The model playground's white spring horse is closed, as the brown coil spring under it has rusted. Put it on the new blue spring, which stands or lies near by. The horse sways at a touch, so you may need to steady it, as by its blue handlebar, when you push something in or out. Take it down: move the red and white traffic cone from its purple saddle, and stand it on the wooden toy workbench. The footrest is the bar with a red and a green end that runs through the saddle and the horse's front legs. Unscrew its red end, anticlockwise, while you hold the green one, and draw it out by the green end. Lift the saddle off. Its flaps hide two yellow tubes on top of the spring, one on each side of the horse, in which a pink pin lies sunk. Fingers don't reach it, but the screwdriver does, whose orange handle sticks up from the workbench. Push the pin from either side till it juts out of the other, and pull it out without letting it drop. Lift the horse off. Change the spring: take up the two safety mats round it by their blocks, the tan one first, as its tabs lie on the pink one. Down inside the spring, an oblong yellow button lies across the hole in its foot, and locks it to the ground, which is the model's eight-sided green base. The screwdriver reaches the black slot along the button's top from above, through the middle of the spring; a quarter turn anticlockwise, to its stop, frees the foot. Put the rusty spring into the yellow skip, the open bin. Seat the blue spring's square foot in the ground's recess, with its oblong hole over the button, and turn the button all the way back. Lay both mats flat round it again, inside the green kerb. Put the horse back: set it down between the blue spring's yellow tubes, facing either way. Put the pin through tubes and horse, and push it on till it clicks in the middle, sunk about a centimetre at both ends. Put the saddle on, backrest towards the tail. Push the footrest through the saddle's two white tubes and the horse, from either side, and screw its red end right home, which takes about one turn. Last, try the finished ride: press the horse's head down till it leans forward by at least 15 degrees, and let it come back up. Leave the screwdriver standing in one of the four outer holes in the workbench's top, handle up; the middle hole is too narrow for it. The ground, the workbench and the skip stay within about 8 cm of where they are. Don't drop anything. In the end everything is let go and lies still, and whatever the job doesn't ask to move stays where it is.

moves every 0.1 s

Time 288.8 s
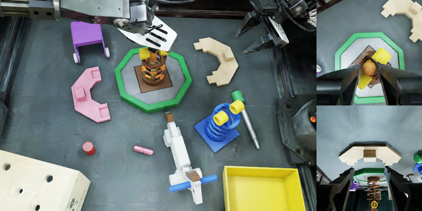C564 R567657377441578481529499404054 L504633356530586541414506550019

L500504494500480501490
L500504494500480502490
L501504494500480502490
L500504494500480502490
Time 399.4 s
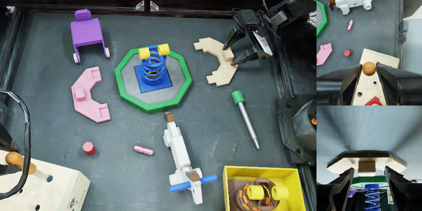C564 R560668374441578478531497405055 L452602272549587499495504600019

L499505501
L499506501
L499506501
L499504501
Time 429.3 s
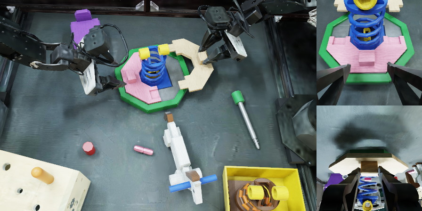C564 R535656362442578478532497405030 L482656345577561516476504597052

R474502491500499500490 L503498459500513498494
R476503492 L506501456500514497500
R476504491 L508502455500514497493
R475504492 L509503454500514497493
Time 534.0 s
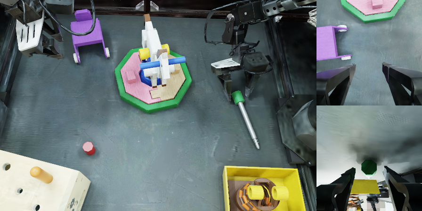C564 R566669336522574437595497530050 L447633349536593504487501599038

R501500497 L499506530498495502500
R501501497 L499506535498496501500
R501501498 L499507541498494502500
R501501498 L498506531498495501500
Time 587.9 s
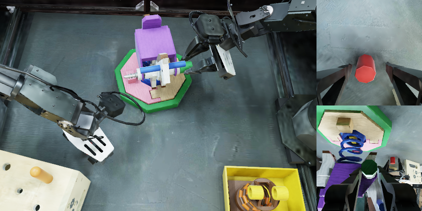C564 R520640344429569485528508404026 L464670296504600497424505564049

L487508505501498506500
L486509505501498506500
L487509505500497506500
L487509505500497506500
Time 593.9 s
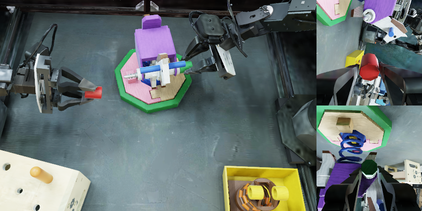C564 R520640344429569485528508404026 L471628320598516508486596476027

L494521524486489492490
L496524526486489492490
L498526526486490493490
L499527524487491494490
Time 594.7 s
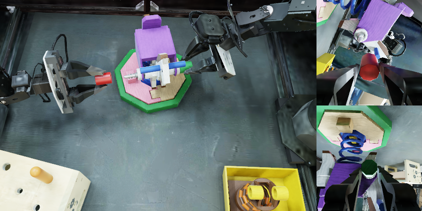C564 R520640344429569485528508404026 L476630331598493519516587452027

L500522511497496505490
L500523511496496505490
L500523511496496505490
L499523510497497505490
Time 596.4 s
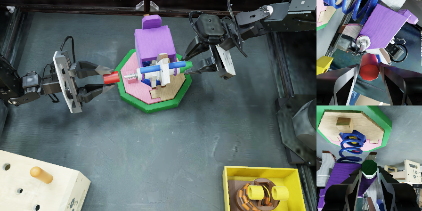C564 R520640344429569485528508404026 L479633334597493521517585450027

L497518508498497506490
L497520508498497507490
L496519507498497506490
L496519508498497506490
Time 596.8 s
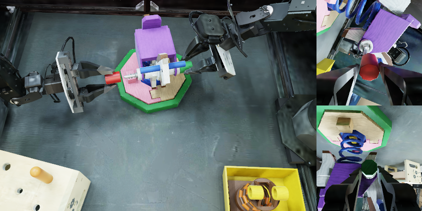C564 R520640344429569485528508404026 L480635334597495522516585450027

L497520508498497507490
L496518508498497506490
L497519508498497507490
L497520509498497507490
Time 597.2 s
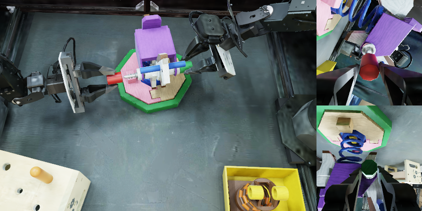C564 R520640344429569485528508404026 L481637335597498524514585450027

L496519508498497507490
L495516507499497505490
L494514505499498505490
L493515505499498505490
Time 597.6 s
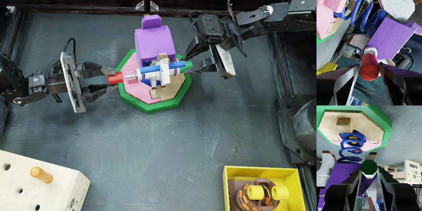C564 R520640344429569485528508404026 L481638336597499525513585449027

L491516504499498506490
L491516504499498506490
L491516504499498506490
L492514503499498505490
L492514504499498505490
L492514503499498505490
L491515503499499505490
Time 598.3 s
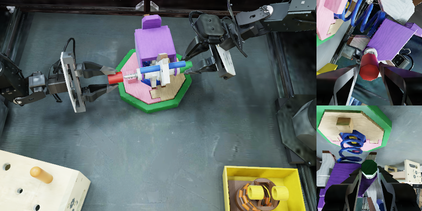C564 R520640344429569485528508404026 L481638337597500525514585449027

L491515502499499505490
L491515502499499505490
L492515504498498505490
L492516504499498506490
L492516504499498506490
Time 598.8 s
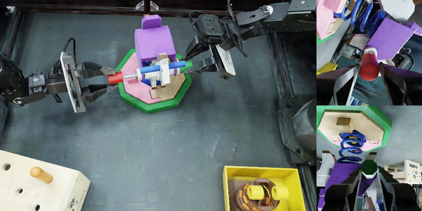C564 R520639344429569485528508404026 L481638336597499525514585449027

L491516503499498506490
L491515503499498505490
L492515502499499505490
L492515503499499505490
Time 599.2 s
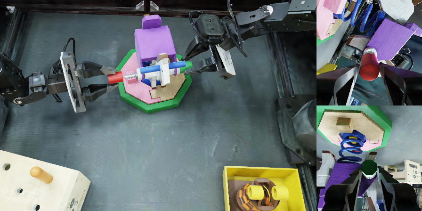C564 R520639344429569485528508404026 L481638337597499525514585449027

L492515502499499506490
L491515503499498506490
L491515504499498506490
L492513503499498505490
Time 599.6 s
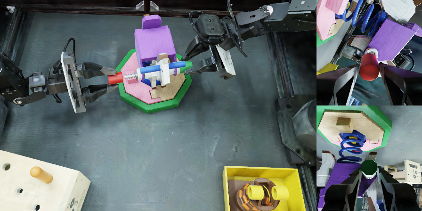C564 R520639344429569485528508404026 L481639336597500525513585449027

L492515504500501502490
L492517505501503499490
L491518507500502499490
L493515506
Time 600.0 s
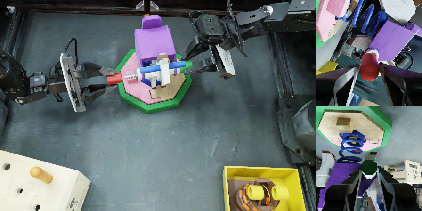C564 R520639344429569485528508404026 L480640337597495522515585450027

L494513503499500503490
L495512503499499504490
L494512504499498504490
L494512504499498504490
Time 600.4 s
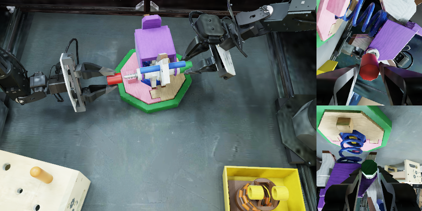C564 R520639344429569485528508404026 L480640337598495521515585450027

L494512504499499504490
L494513504499499504490
L494513504499498504490
L494512504499498504490
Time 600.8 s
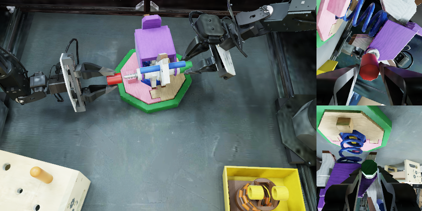C564 R520639344429569485528508404026 L480640337598494521515585450027

L495511504499498504490
L495512503499498505490
L495512503499498505490
L494512503499499504490
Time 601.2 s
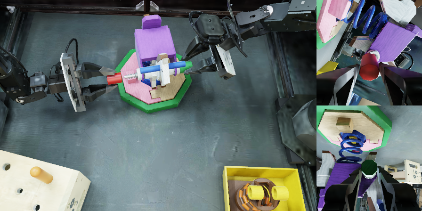C564 R520639344429569485528508404026 L480641338598495521515585450027

L495509502499499503490
L494510502499499504490
L495511503499498504490
L494511503499498504490
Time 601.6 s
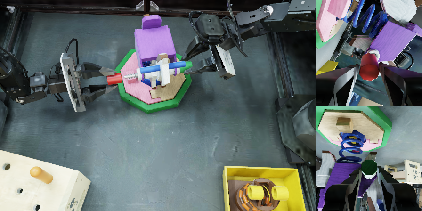C564 R520639344429569485528508404026 L480641337598495521515585450027

L494511502499499504490
L495510502499499504490
L493512500499499505490
L491514500498499506490
L490516498498500506490
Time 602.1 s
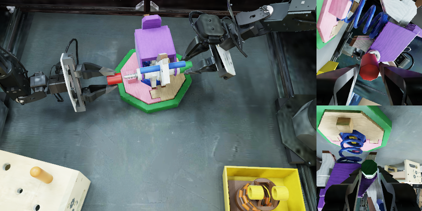C564 R520639344429569485528508404026 L480641337598496521515585450027

L489516497498500506490
L489513497498499507490
L490511497498498508490
L492508496498497508490
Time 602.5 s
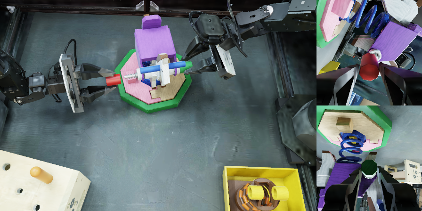C564 R520639344429569485528508404026 L479641337598498522513585450027

L493506496498497507490
L492507497498498507490
L492507497498498507490
L492509498498498506490
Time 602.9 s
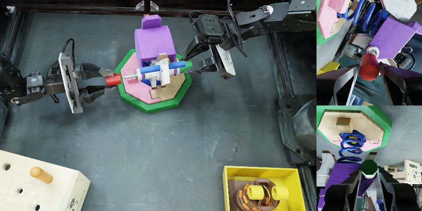C564 R520639344429569485528508404026 L480639335597500523512585449027

L491511498498499506490
L493510502499498504490
L495509504499498503490
L496507505500498502490
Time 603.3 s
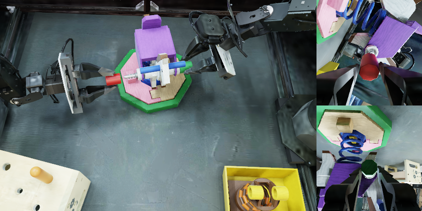C564 R520639344429569485528508404026 L480638335597500524512585449027

L497508504500499503490
L497508504499499503490
L496509504499498503490
L495510505499498503490
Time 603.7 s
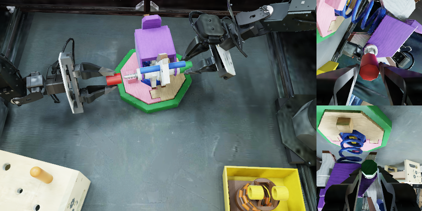C564 R520639344429569485528508404026 L480638335597499524513585449027

L495509504499498503490
L496510503499499504490
L496511503499499504490
L496510503499499504490
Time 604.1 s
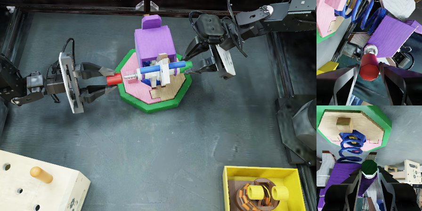C564 R520639344429569485528508404026 L480638335597500524513585449027

L495509504499498503490
L495510504499498503490
L495509503499498503490
L495510503499499504490
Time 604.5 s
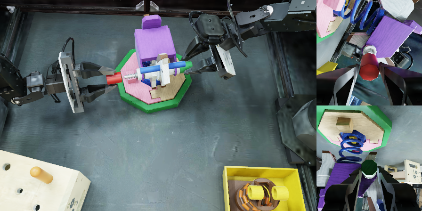C564 R520639344429569485528508404026 L480637336597499524513585449027

L495511503499499504490
L495511503499499504490
L495510503499499504490
L495510503499498504490
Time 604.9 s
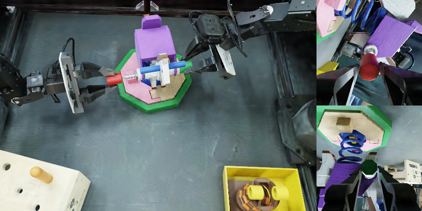C564 R520639344429569485528508404026 L480638335597500524513585449027

L495510503499498503490
L494510503499499503490
L495511502499499504490
L495512503499499504490
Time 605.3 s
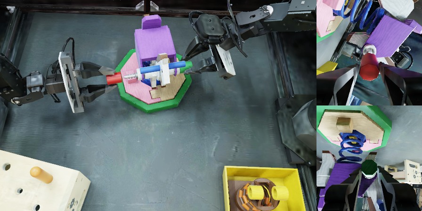C564 R520639344429569485528508404026 L480637335597499524513585449027

L495512503499499504490
L497512501500499503490
L500512500500499502490
L500512500
L500513500500500504490
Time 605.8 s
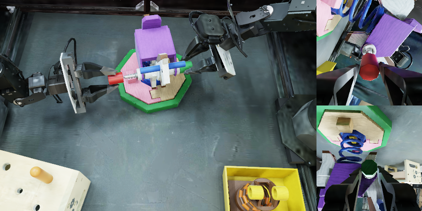C564 R520639344429569485528508404026 L481637335597497524515585450027

L501513502499500505490
L501514505499499505490
L501514507499498504490
L499513507499498504490
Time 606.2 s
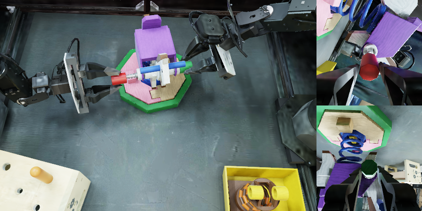C564 R520639344429569485528508404026 L483637335597497523514585450027

L498514508499498505490
L499513508499498505490
L501513507499498504490
L502512507500498504490
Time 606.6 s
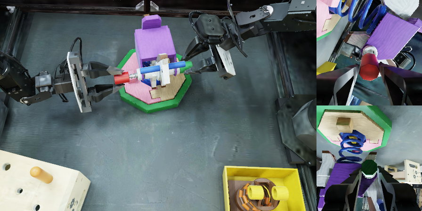C564 R520639344429569485528508404026 L485637336597497523514585450027

L501513507499498504490
L501513507499498504490
L498513506499498504490
L496513505499497505490
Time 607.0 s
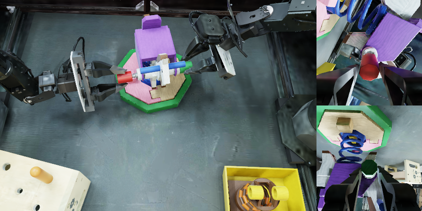C564 R520640344429569485528508404026 L487637336597497524514585450027

L495513505499498505490
L495513505499498504490
L495512504499498504490
L495512505499498504490
L495512505499498504490
L495512505499498504490
L495512505499498504490
L495512505499498504490
L495512505499498504490
L495512505519498509490
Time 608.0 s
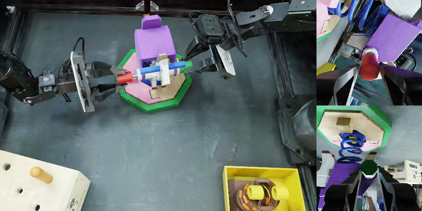C564 R520640344429569485528508404026 L487638336597498524514585449027

L495512504539498514490
L494511505550498517490
L494511504552498517490
L494511504552498517490
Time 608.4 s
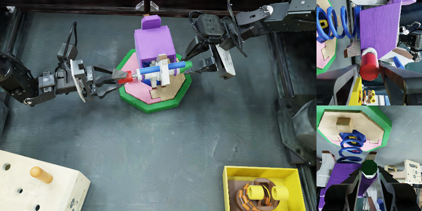C564 R520639344429569485528508404026 L487637336597497524500599513027

L495510504552498517490
L495510505552498516490
L496510505553498516490
L497510505553498516490
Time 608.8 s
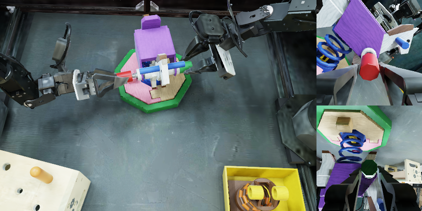C564 R520639344429569485528508404026 L487638335597495523486567573027

L497509505553498516490
L498509504553498516490
L498509504552498516490
L498508505552498516490
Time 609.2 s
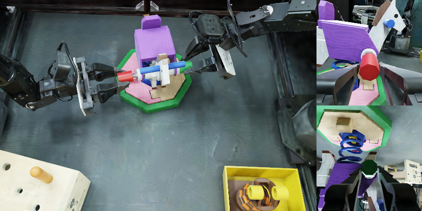C564 R520639344429569485528508404026 L488639334598495521479501598027

L498509504552498516490
L498509504552499515490
L499509503552499515490
L498509503552499516490
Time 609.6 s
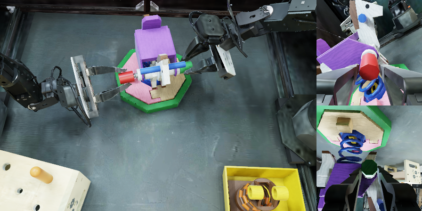C564 R520640343429569485528508404026 L488640335598496521481443580027

L498509503552499516490
L498509502552500516490
L499509502551500516490
L499510501551500517490
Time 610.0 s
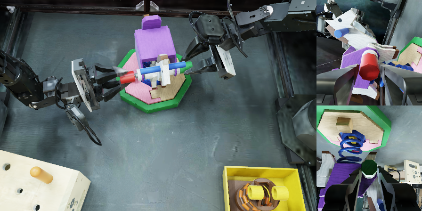C564 R520640343429569485528508404026 L489640336598497520495401514027

L498511502551499517490
L498510501551500516490
L497511502550500516490
L497511501531500512490
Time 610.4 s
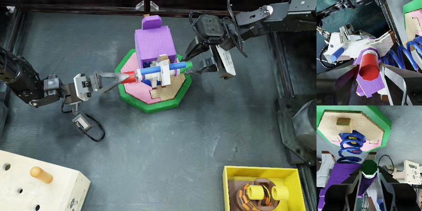C564 R520640343429569485529508404026 L489640337598499520509414451027

L496512501511499507490
L495511501500499504490
L494511502498499504490
L500500500500500500490
hold
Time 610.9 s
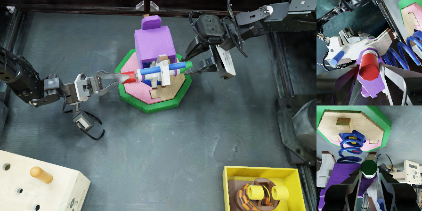C564 R520640344429569485528508404026 L489640337598499520510417445027

hold
hold
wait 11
L500501500499500500523
L500500500499500500523
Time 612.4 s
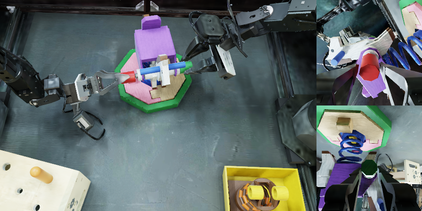C564 R520640344429569485528508404026 L489640337598499520510417445029

L500501500499500500520
L497506500
L496508501
L496509500499500503500
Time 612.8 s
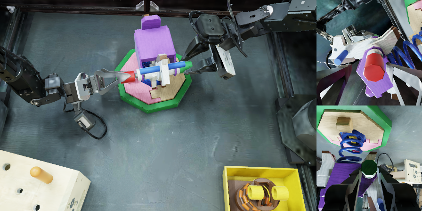C564 R520639344429569485528508404026 L489638337598496520508417444049

L496509501499500503500
L496509501478500499500
L496509502458500495500
L496509502446501493500
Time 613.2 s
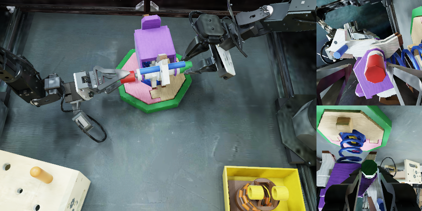C564 R520639344429569485528508404026 L490638336598496519503407464049

L496509501444502493500
L496510501444502493500
L496509502444501492500
L495510502444501492500
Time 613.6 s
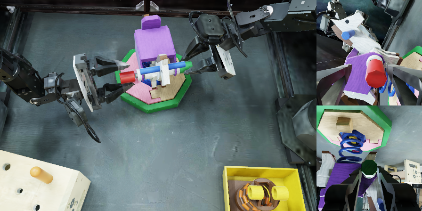C564 R520639344429569485528508404026 L490637335599496516490410541049

L494510501445502493500
L494510501445502493500
L494511502444502493500
L494512504444501493500
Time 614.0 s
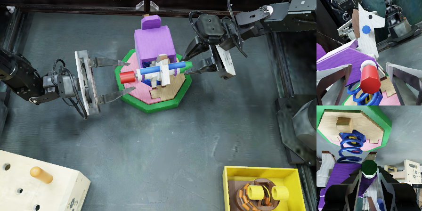C564 R520639344429569485528508404026 L491636333599494513486460590049

L493512505444501494500
L493512505445501494500
L493512505445501494500
L493512505445501494500
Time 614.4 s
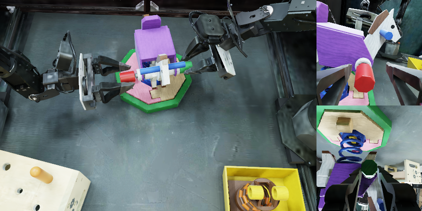C564 R520639344429569485528508404026 L491635334599492513490530595049

L493512505445501494500
L493511505445501494500
L493511505445501493500
L494513503446501493500
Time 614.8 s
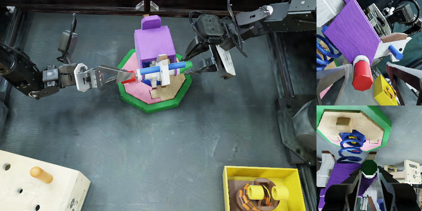C564 R520639343429569485528508404026 L490634336598490515501585553050

L494513502446501494500
L495513500446502494500
L495513500446503493500
L496512498446503492500
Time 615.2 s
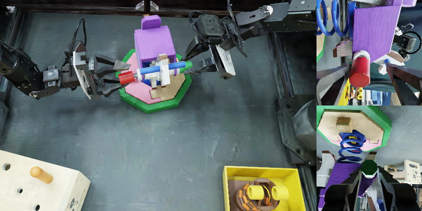C564 R520639343429569485528508404026 L489634337598490517511599494050

L495512501445502493500
L496512501465501497500
L496513502486499501500
L496513502497499503460
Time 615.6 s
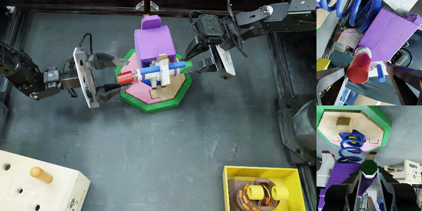C564 R520639344429569485528508404026 L489635337598490518518585450044

L496513501498499504460
L496511502498499504463
L496510504499499503475
L496509504499499503475
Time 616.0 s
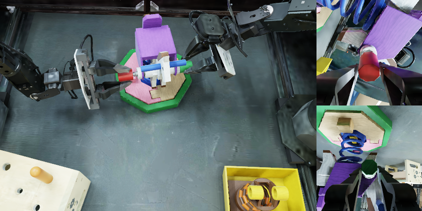C564 R520639344429569485528508404026 L489635336598490517517585450026

L496509505499498503475
L496509505499498503490
L496509505499498503490
L496509505499498503490
L496509505499498503490
L496509505499498503490
L496509505499498503490
L496509505499498503490
L496509504499498503490
L496509504499498503490
L496508504
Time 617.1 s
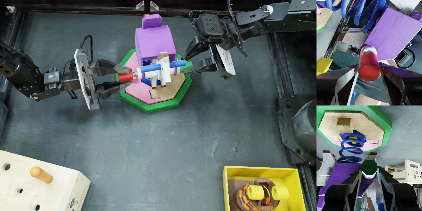C564 R520639344429569485528508404026 L489636336598491518517585450026

L496507504
L496507503
L497506503
L497506503513498504490
L496506503526498507490
L496506503534498509490
